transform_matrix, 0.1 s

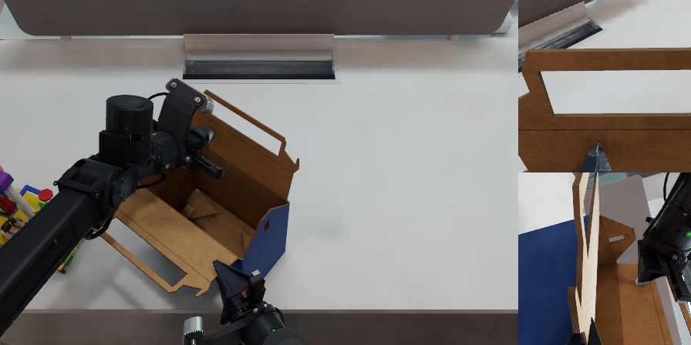R 250 72 204, 82 56 -10, 23 -17 96, 2. L 466 101 241, 68 -53 -51, -61 -79 1, 0. Camera -3 10 867, 53 1 -85, 1 -100 -1
right matrix: -0.520 0.230 0.823 0.250 0.812 -0.166 0.559 0.072 0.265 0.959 -0.100 0.204; gripper: 0.002
left matrix: 0.405 -0.614 0.678 0.466 -0.308 -0.789 -0.531 0.101 0.861 0.006 -0.508 0.241; gripper: 0.000

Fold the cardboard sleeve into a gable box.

right matrix: -0.530 0.237 0.814 0.249 0.800 -0.178 0.573 0.074 0.281 0.955 -0.095 0.205; gripper: 0.000
left matrix: 0.399 -0.610 0.684 0.475 -0.303 -0.792 -0.529 0.093 0.865 0.004 -0.501 0.242
